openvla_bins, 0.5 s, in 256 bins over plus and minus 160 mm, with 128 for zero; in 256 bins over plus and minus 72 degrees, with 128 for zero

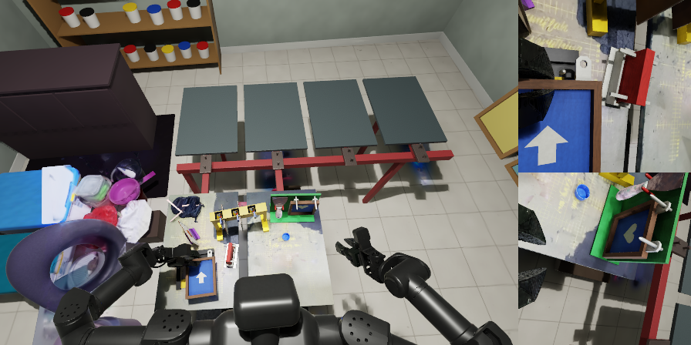R 361 304 1102, -18 -8 98, 94 -30 14, 29. L -289 419 1217, 54 35 77, 13 87 -48, 12. Camera 1351, -2 -48 -88

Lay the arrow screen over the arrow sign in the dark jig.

128 128 128 128 128 128 80 120 141 145 128 126 128 0
